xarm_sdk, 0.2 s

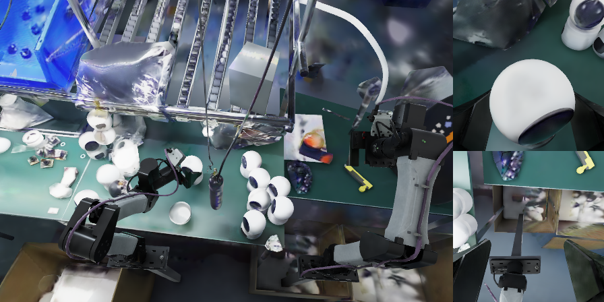R 268 -389 308, 48 -1 -88, 0 -100 2, 87. L 325 175 114, 67 -72 -19, -72 -69 3, 82. Camera -134 26 983, 53 2 -85, 5 -100 1
right.set_servo_cartesian([268.5, -389.2, 308.3, 178.8, -28.6, 0.8])
right.set_gripper_position(850)
left.set_servo_cartesian([325.1, 174.9, 113.7, 171.2, -79.1, -37.8])
left.set_gripper_position(800)

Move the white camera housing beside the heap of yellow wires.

right.set_servo_cartesian([268.4, -389.2, 308.4, 178.8, -28.6, 0.8])
left.set_servo_cartesian([304.6, 134.8, 125.8, 177.8, -81.5, -53.8])
left.set_gripper_position(394)
